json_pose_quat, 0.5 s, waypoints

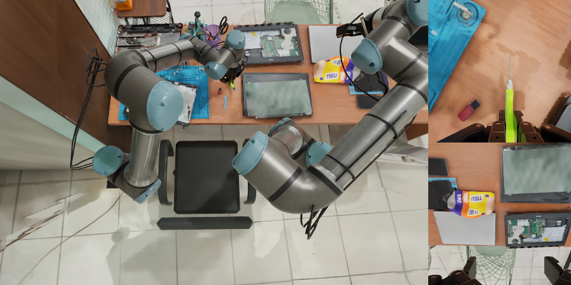R 374 -464 442, 50 -2 -87, 0 100 -3, 87. L 430 -83 47, 0 0 -100, 50 -86 0, 14. Camera -208 4 1136, 29 0 -96, -1 -100 0
{"right": {"position": [0.374, -0.464, 0.442], "rotation": [0.258, -0.003, 0.966, -0.013], "gripper": 0.087}, "left": {"position": [0.430, -0.083, 0.047], "rotation": [0.000, 0.965, 0.261, 0.001], "gripper": 0.014}}

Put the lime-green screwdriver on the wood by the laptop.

{"right": {"gripper": 0.088}, "left": {"position": [0.430, -0.082, 0.024], "gripper": 0.000}}
